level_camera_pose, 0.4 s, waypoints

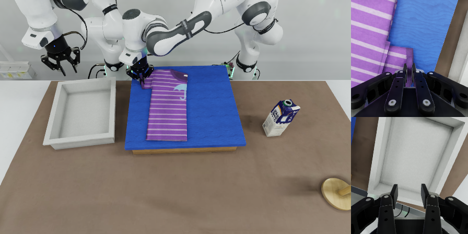R -426 603 659, 0 100 0, -91 0 -41, 42. L -161 763 764, -1 100 -1, -97 -1 -25, 12. Camera 882, 1 81 58, 100 -1 0
R393651415500600500409500459042 L460691441499600499403499475012

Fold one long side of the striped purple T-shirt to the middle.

L464672441498600500403498477000
